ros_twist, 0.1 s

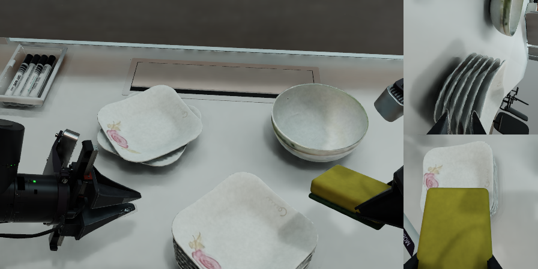R 248 -186 228, 20 58 -79, 70 -65 -30, 47. L 308 97 105, 35 -81 -46, 26 -39 88, 19. Camera -25 -28 609, 67 5 -74, 8 -100 0

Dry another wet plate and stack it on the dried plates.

right_twist: {linear: {x: 0.000, y: 0.000, z: 0.000}, angular: {x: 0.00, y: 0.00, z: 0.00}}
right_gripper: {position: 0.002}
left_twist: {linear: {x: 0.055, y: 0.016, z: -0.022}, angular: {x: 0.09, y: 0.13, z: 0.64}}
left_gripper: {position: 0.018}
